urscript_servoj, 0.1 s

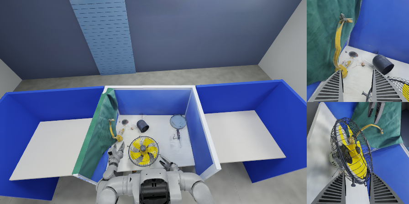R joints -137 -27 7 -124 -63 33 -11, 247 -69 157, 71 66 -23, 42 -14 90, 57. L joints 135 14 -28 -164 -54 36 20, 368 299 256, 87 2 -50, 14 -96 22, 70. Camera -115 -13 1421, 63 -1 -77, -5 -100 -3
servoj([-2.3922, -0.4640, 0.1281, -2.1606, -1.1069, 0.5811, -0.1978]) # right
rq_move(135) # right
servoj([2.3582, 0.2469, -0.4821, -2.8608, -0.9453, 0.6337, 0.3535]) # left
rq_move(106) # left

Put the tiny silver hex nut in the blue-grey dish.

servoj([-2.4127, -0.4298, 0.1241, -2.1446, -0.8232, 0.5505, -0.0156]) # right
rq_move(155) # right
servoj([1.9127, 0.3349, -0.4772, -2.7838, -1.4824, 0.9012, 0.8089]) # left
rq_move(64) # left
